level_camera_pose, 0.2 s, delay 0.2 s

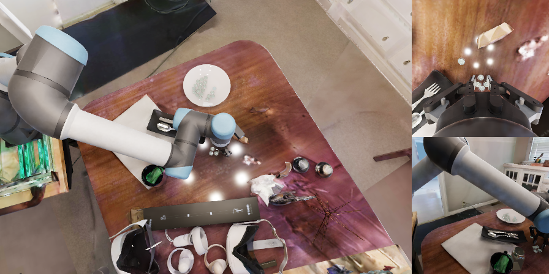R 54 919 212, 0 100 0, 60 0 -80, 30. Camera 948, 0 96 27, 100 0 0
R513730303500600500560500420030

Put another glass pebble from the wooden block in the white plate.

R514732304499600500560500420030
